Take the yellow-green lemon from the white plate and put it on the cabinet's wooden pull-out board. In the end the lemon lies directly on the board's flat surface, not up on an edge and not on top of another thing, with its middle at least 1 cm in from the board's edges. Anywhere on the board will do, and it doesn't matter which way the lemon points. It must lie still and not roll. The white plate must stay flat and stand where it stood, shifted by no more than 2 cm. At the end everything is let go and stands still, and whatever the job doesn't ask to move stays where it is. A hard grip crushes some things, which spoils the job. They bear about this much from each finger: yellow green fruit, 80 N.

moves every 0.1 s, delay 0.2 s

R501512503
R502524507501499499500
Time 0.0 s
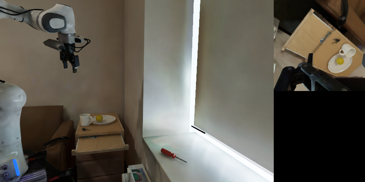C509 R403512497491594532421474556087e340465377

R503542514
R503556520502498499500
R501569528503497499500
R500576535503497499500
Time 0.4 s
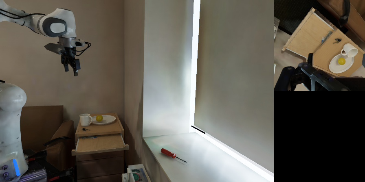C509 R404519498492594532422474556087e341464378

R499578542504496499500
R498578547503496499500
R498575552503496500500
R499572557503497500500
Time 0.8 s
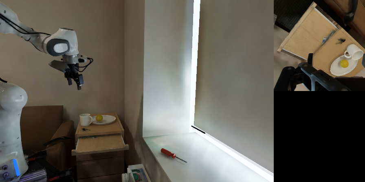C509 R405540508494593535420475554087e347460385

R500568563503497500500
R500566567503497499500
R501561573502497499500
R503557579502497499500
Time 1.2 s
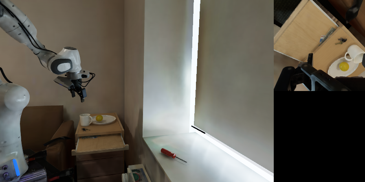C509 R404562522495592538418474552087e358453404

R505552585503497499500
R507549588503497499500
R508546590503497498500
R507542592504497498500
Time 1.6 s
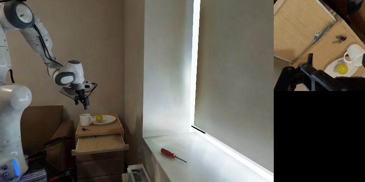C509 R403578542495591540417474549087e368454432

R507538594504498498500
R506535596505498499500
R508532597505498499500
R508529598505498499500
